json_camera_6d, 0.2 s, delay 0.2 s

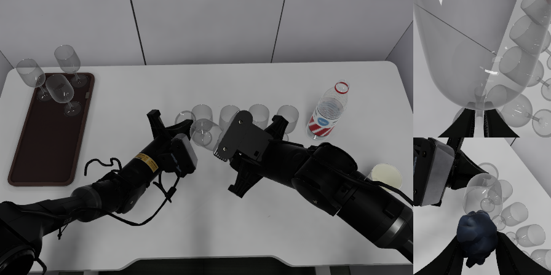R 52 19 630, -42 -12 90, 55 -83 14, 27. L -40 -24 778, 55 -58 60, 33 81 48, 7. Camera 866, 0 -47 -88
{"right": {"position": [0.052, 0.019, 0.630], "rotation": [-0.727, -0.549, -0.412, 0.546, -0.826, 0.138], "gripper": 0.027}, "left": {"position": [-0.040, -0.024, 0.778], "rotation": [0.764, 0.065, -0.642, 0.332, 0.814, 0.477], "gripper": 0.007}}

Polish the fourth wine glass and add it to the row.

{"right": {"position": [0.026, 0.010, 0.676], "rotation": [-0.720, -0.552, -0.421, 0.553, -0.823, 0.134], "gripper": 0.000}, "left": {"position": [-0.040, -0.024, 0.778], "rotation": [0.764, 0.068, -0.641, 0.330, 0.813, 0.479], "gripper": 0.000}}
